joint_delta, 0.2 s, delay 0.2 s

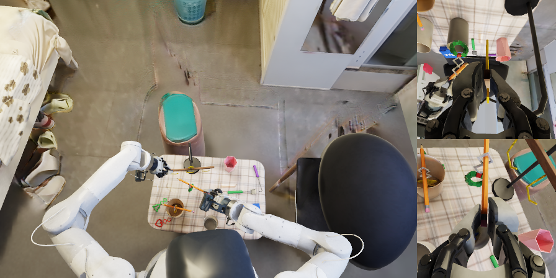R joints -43 -39 -1 -114 -61 7 18, 373 21 217, 48 75 -46, 87 -33 37, 7. L joints 33 -39 -18 -85 -149 50 40, 455 198 246, 8 -50 -87, 99 15 0, 8. Camera 77 6 1433, 42 2 -91, 7 -100 2

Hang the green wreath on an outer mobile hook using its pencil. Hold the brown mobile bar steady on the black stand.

R503473507519506510511493 L500500500500500500500492
